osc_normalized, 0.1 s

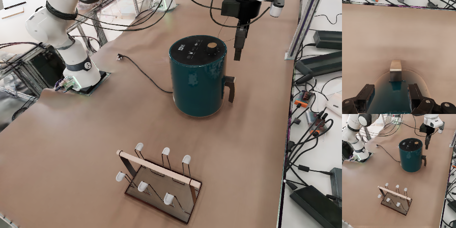R 771 65 261, 0 0 -100, 4 -100 0, 54. Camera 831 -556 646, -34 56 -75, 91 39 -12

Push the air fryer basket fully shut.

[-0.062, 0.000, 0.116, 0.000, 0.000, 0.000, -0.69]
